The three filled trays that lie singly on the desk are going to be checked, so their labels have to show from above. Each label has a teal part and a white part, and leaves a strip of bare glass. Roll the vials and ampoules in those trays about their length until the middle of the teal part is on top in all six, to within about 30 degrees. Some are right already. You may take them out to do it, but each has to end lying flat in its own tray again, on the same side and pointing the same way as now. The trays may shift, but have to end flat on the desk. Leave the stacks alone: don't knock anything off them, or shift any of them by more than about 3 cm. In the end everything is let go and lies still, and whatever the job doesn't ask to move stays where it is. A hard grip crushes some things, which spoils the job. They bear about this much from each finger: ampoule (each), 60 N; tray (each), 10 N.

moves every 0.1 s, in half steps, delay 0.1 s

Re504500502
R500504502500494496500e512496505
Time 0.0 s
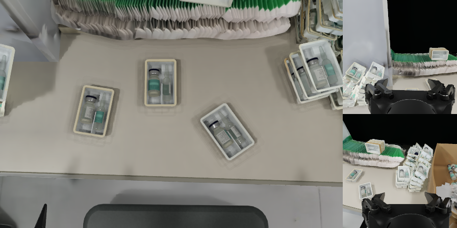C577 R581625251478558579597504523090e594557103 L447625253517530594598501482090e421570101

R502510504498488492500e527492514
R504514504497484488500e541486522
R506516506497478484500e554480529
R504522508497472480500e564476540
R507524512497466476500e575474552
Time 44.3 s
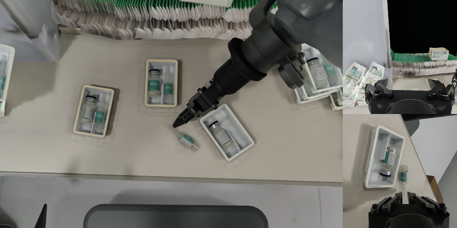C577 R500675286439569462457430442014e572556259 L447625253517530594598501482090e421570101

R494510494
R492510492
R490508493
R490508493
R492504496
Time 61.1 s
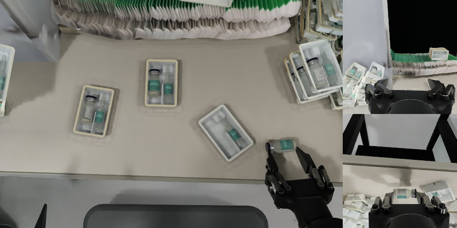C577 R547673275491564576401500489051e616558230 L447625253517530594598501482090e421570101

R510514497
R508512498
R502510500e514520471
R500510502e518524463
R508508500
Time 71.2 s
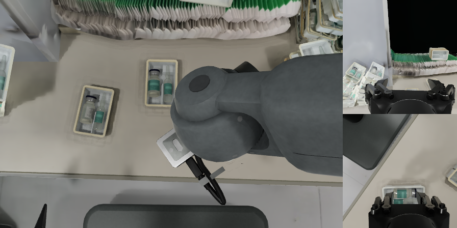C577 R521675280513599509443500582051e583545257 L447625253517530594598501482090e421570101

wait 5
R500500500500498500514
R500500500500498500509
R502490500500498500506
R500482500
R502466502
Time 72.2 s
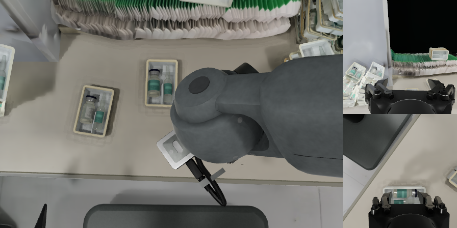C577 R521675280513599509442500581060e583544257 L447625253517530594598501482090e421570101

R502454502
R512444503500502506500e529448490
R526440504501500512500e553442477
R547436507499500514500
R554432503497502516500
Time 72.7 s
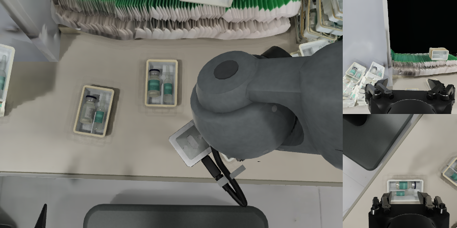C577 R524662280506600508441497580060e593534252 L447625253517530594598501482090e421570101

R558436503499502518500
R558446503499502518500
R552464503499502514500
R542476504499502512500
R532486500499502510500
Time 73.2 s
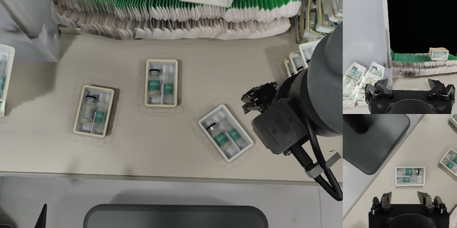C577 R535651280491599506441490580060e611527240 L447625253517530594598501482090e421570101

R526490502500502506500
R516492501
R512494501500500504500
R512496501
R516496501500502504500
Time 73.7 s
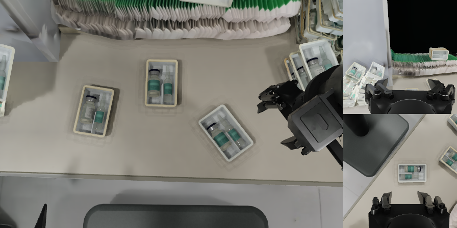C577 R539649279487599505442488580060e616527234 L447625253517530594598501482090e421570101

R514494501500500506500
R516496501
R514496503500502504500
R508498502
R506498502
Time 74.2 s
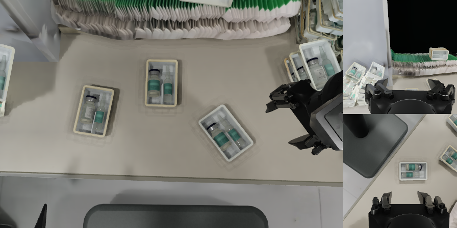C577 R541648279484599505442486580060e619527230 L447625253517530594598501482090e421570101

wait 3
Le496500500
L498504500500504506500e486498503
L496508500503508514500e472496508
L492512498503512522500e459494512
L488514499504518528500e445492517
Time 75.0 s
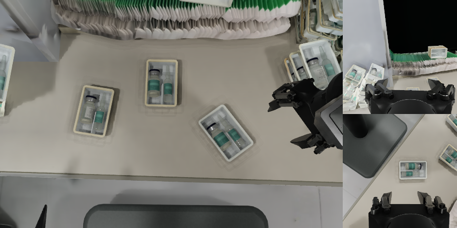C577 R542648280483598506443486581060e620527229 L447626253519530593597510477090e415569104

L486514501506522534500e433488524
L486516503510526537500e424486532
L488516505512530541500e416484541
L488516509513534545500e409478549
L493512510517538547500e405474562
